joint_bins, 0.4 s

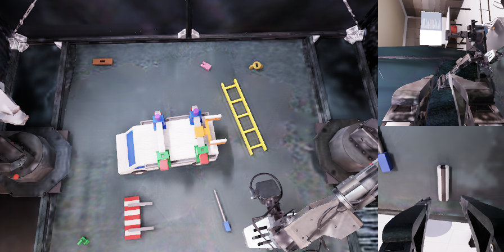R joints 35 8 23 -1 58 115, -220 -177 61, 0 0 -100, 19 -98 0, 36. L joints 55 -48 24 -86 92 152, -52 239 506, -60 -80 -8, 0 10 -100, 22. Camera -188 29 822, 34 -2 -94, -3 -100 1

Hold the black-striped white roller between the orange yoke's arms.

128 135 132 128 118 128 133 127 128 128 128 128 129 80
